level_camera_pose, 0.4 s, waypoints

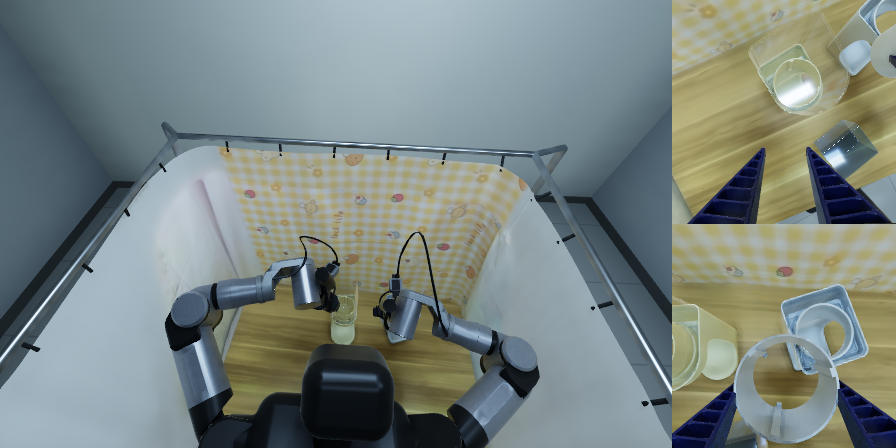R 207 1007 474, 4 87 50, 100 -2 -3, 82. L -25 930 460, 20 94 29, 88 -4 -48, 41. Camera 1278, 0 75 66, 100 -1 0
R552752369504587550600498497082 L494733365520594529588496452041

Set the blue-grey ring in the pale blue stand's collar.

R563752377510586550598500480063 L495740359527593527579495438040
